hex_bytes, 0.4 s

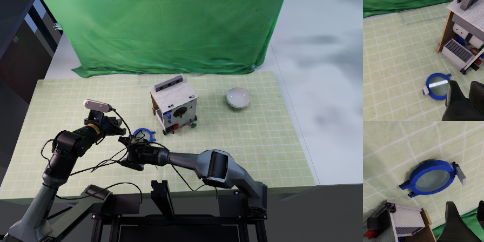R -187 813 359, -22 81 55, -91 -37 18, 28. L -229 649 365, 25 69 68, 95 -3 -31, 18. Camera 934, 0 87 49, 100 0 0

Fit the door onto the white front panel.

8D28D29347F970A56EB68800800800800800800D29
